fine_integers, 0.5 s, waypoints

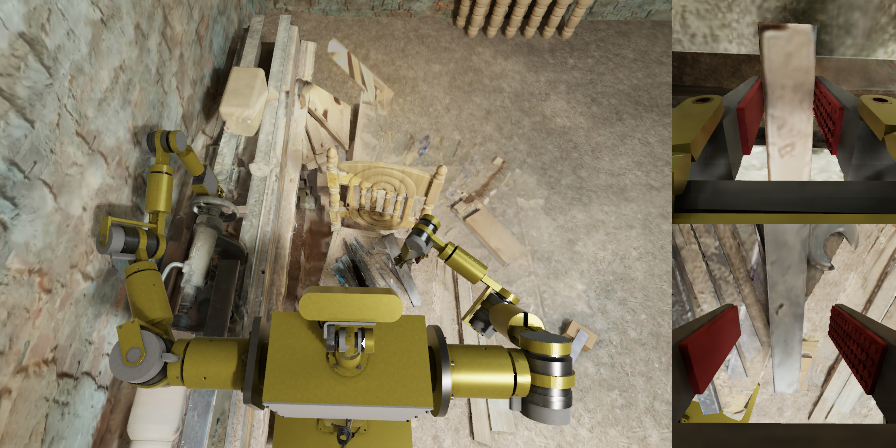R 483 -239 120, 9 3 -100, 31 -95 0, 61. L 582 450 307, -3 -11 -99, 100 4 -3, 32. Camera -151 12 1445, 52 2 -86, 3 -100 -1
48257,-23921,11955,-30874,-4893,-1398,6050,58154,44995,30651,21377,22176,-1504,3244

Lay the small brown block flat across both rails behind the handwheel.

48580,-24171,9868,-30905,-4786,-1297,6975,58143,44891,29628,21359,22149,-1540,1481
